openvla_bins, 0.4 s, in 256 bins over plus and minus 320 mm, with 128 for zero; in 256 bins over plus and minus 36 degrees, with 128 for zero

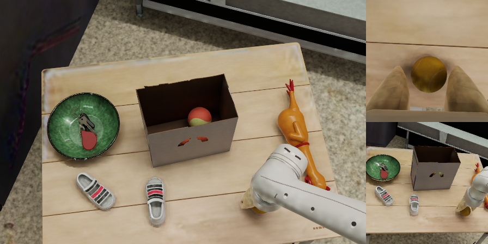R 204 215 1236, 0 39 92, 99 -16 7, 85. Camera 1253, 0 -39 -92

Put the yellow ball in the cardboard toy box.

128 128 128 128 129 128 112
